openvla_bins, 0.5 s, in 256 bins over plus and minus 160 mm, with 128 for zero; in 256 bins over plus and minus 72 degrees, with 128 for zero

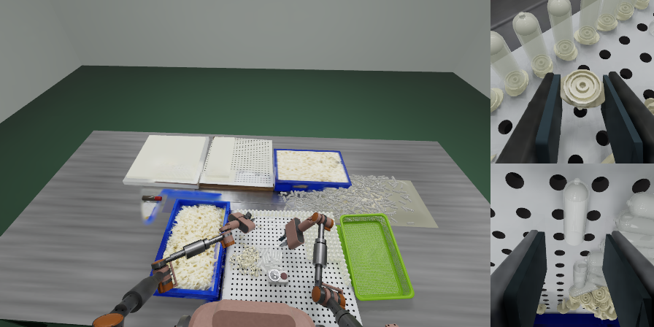R 204 444 1279, -48 63 61, 0 70 -72, 28. L 40 337 1390, 50 3 86, 76 46 -46, 20. Camera 1268, -1 -71 -71

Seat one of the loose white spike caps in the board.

128 128 128 128 128 128 89 129 129 130 128 128 128 29
